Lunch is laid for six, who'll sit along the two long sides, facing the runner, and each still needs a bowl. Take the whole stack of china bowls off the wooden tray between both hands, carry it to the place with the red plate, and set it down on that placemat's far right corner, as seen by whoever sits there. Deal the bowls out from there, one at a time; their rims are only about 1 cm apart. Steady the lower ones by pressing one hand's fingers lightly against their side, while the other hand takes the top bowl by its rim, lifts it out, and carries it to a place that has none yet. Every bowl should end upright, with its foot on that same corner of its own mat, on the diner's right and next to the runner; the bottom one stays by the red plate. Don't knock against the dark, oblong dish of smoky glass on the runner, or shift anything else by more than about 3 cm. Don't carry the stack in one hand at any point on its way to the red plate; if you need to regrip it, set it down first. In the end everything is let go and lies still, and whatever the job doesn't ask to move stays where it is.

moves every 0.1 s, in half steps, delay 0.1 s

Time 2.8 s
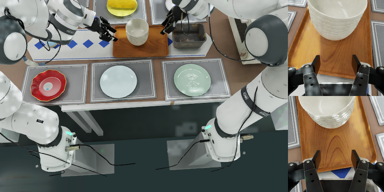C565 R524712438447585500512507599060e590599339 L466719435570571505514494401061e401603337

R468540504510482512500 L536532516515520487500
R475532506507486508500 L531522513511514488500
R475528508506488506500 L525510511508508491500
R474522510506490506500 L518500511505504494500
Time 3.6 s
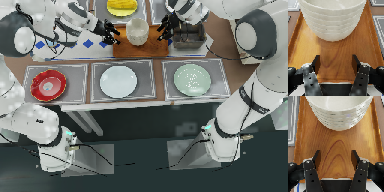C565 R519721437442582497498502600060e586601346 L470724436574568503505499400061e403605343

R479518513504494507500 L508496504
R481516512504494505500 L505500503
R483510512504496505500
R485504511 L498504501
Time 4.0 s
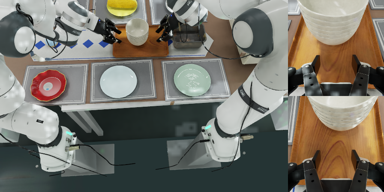C565 R519724437442581496495501600060e586602347 L471723436574567503505500400061e403606343

R487500511 L498502501
R487498511 L496502501
R488498510
R490498509
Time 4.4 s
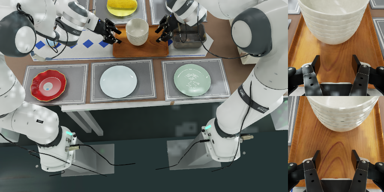C565 R517723438440580496494501600060e585603348 L471724436574567503505499400061e403606344

R496500508
R499502504
hold
hold
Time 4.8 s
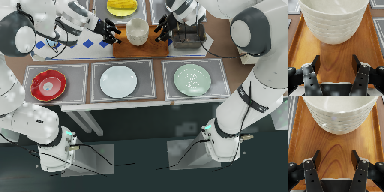C565 R517724439440580497495500600060e585603349 L471724436574567503505499400061e403606344

hold
hold
hold
R485502500 L513502502
R469504501 L529506505
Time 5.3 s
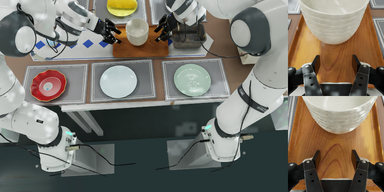C565 R516724439440580497495500600060e585603349 L471723436574567503505499400061e403606344

R451510505 L545510511
R441514506 L555516514
R441516506 L554516517
R445516505 L547516516
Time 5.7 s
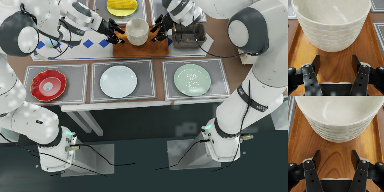C565 R510725439439579497493499600060e583604351 L478724437575566502503500400061e405607346

R453510504 L538512513
R461506502 L531506513501494502500
R460500500 L535500510499494503500
R455496498 L544494507
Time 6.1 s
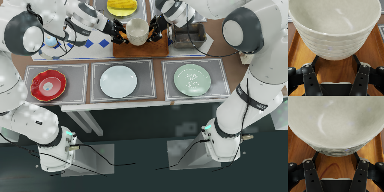C565 R505726440440580497494499600061e580606353 L482726439574567503504500400061e407609348

R446492496 L554492504
R434488496 L563488501
R435488493 L563488499
R434486492 L562488497
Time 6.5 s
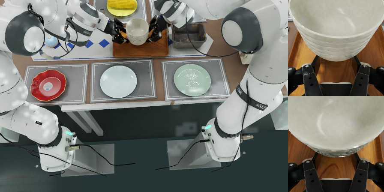C565 R504727440440580498495498600061e580606353 L482726440573568505505501400061e407609348

R436474491 L561480495
R436464491 L561474495
R436446491 L561458495
R436426489 L561442495
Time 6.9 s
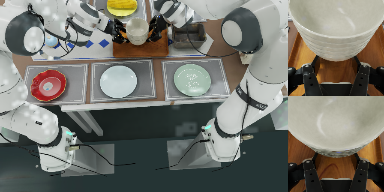C565 R505727441441581498495498600061e580606353 L482726440573568505506501400061e407609348

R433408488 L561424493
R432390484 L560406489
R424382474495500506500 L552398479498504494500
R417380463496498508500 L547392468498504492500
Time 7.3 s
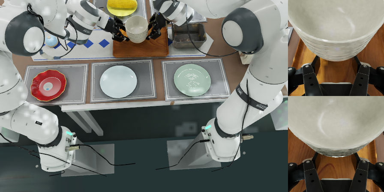C565 R504722443443582499496498600061e581605352 L481723442572569506507501400061e407608347

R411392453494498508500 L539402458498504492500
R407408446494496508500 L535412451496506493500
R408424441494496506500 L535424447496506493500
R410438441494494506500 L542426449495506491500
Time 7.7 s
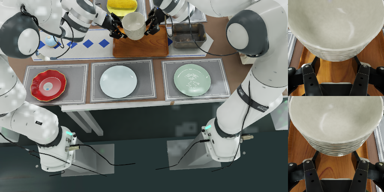C565 R502714443442581501498497600061e582603349 L476720442571570508509502400061e405606343

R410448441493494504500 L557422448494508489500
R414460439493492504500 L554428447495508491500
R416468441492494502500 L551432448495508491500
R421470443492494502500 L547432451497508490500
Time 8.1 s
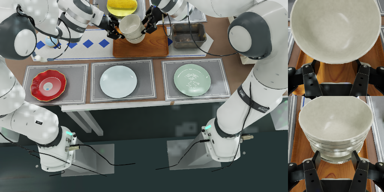C565 R498711441441581501497497600061e582603347 L475718440571570507508501400061e404605342

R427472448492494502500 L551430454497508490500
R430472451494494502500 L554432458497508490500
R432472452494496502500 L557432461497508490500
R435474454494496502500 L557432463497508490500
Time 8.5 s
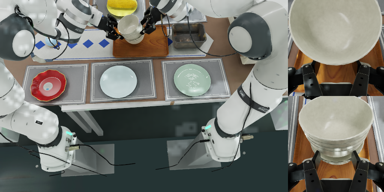C565 R497711440441581500497497600061e582603347 L474718439571570507509501400061e404605341

R435474454494496502500 L559432462497508490500
R435474454494496502500 L559432462497508490500
R435474454494496502500 L559432462497508490500
R435474454494496502500 L559432462497508490500
R438476457494496502500 L561432466497508490500
R441476460494496502500 L563432467497508490500
R447480465494496502500 L565434473497508490500
R453484471494496502500 L569434478497508490500
R459488477494496502500 L573434485497508490500
R465492484494496502500 L577436490497508490500
R469496489494496502500 L580436495497508490500
R472500492494494502500 L584438499497508490500
R469500489494494502500 L580442495498508492500
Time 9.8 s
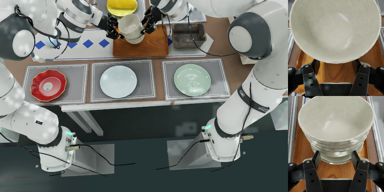C565 R498711441441581501498498600061e582603347 L476717440572569507508502400061e404605341

R465500488494494502500 L578446494496508493500
R463498489495494504500 L574450495496508493500
R460494487495492504500 L567454493496508493500
R460488487495492504500 L563456493496506493500
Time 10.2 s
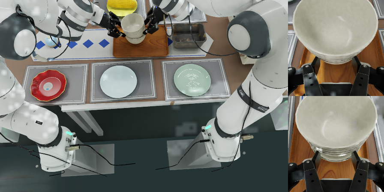C565 R501714442442581500498498600061e582603348 L478716441572569507508502400061e404605342

R460484487495492506500 L556460493496506493500
R462480487495494506500 L553462494496506495500
R462478487495494506500 L550464492496506495500
R462476487495494506500 L548466493496506495500
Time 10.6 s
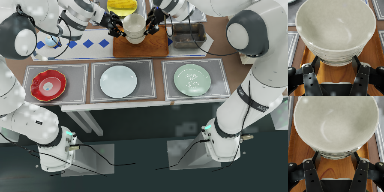C565 R502715443442581500498499600061e582604349 L478716442573568506507502400061e405605342

R462474487495494506500 L546466492496506495500
R460474487497494505500 L546466492496506495500
R460474487497494505500 L546466492496504495500
R460474487497494505500 L546466492496504495500
R460474487497494505500 L546466492496504495500
R460474487497494505500 L546466492496504495500
R460474487497494505500 L546466492496504495500
R460474487497494505500 L546466492496504495500
R462474487497494505500 L542468493496504495500
R465474488497494505500 L540468494496504495500
R467476489497494505500 L536468495496504495500
R472476490497494505500 L534470493496504495500
R472476490497494505500 L532470494496504495500
R472476492497494505500 L530470495496504495500
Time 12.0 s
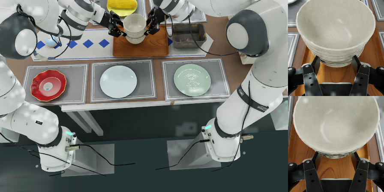C565 R502716443442581500497499600061e582604349 L478715441573568506507501400061e405605342

R472476492495494506500 L530470495496504495500
R472474492495494506500 L530472497497504497500
R470474493497496505500 L528472497497504497500
R470474493497496505500 L528472497
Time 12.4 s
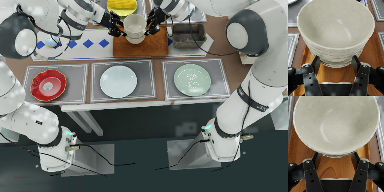C565 R502716443442581499497499600061e582604350 L479715441573568506507501400061e405605342

R470472493497496505500 L528474497
R470472491497496505500 L528474497
R470472491497496505500 L528474497
R470472491497496505500 L528474495
R475474493497496505500 L525476498
R480476496497496505500 L519480500
R484480497497496505500 L515484500
R489484497497496505500 L510486499
R491488497497496505500 L508490499
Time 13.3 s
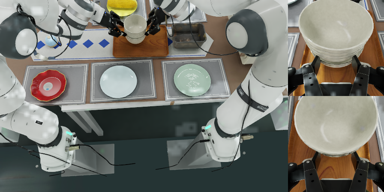C565 R503717443442581499496499600061e582604350 L478716441573568505507500400061e405606343

R492490496497496505500 L506490498
R498490494497498505500 L502490499
R505494496 L496492499
R518502496 L487500498
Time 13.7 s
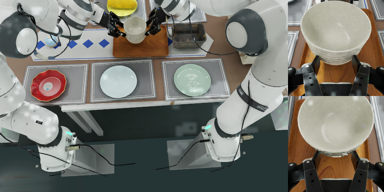C565 R503717443441580499496499600061e582604350 L477716441574567504506500400061e404606343

R530510497 L476508497
R530524495 L477522499
R524534490 L480532498
R517538486 L486538496
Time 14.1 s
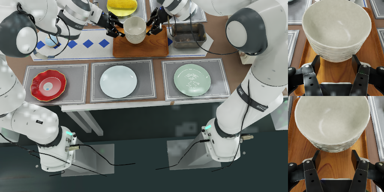C565 R506719444440580499496499600061e582605351 L475719442574567504505500400061e404607345

R510530486 L492530494
R509524489 L492526496
R508520493 L493520498
R508520493 L494518500
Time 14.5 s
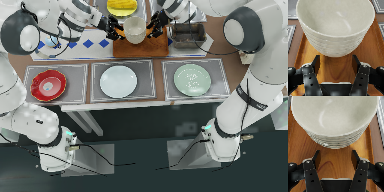C565 R506723443440580497495500600061e581606353 L475723441574567503504499400061e405608347

R509520495 L494520500
R509522495 L494520500
R507520496 L492520502
R507514496 L492514502
